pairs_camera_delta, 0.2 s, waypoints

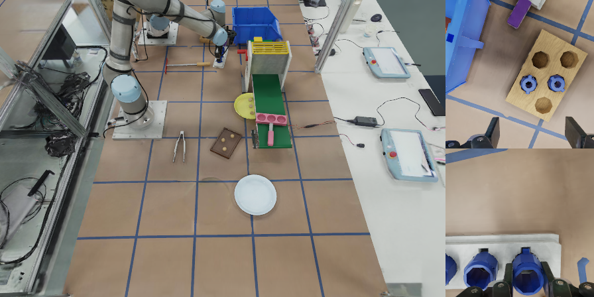R -22 -555 1423, 1 51 86, -19 85 -50, 32. L -60 -909 1452, 1 50 87, -94 31 -17, 71. Camera 998, -1 -50 -87

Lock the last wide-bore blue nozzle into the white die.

R: position x=+0 y=+3 z=+5 rotation rx=+0.0 ry=-0.3 rz=-0.2 grip=-32 | L: position x=+0 y=+0 z=-1 rotation rx=-0.1 ry=+0.0 rz=+0.0 grip=+1
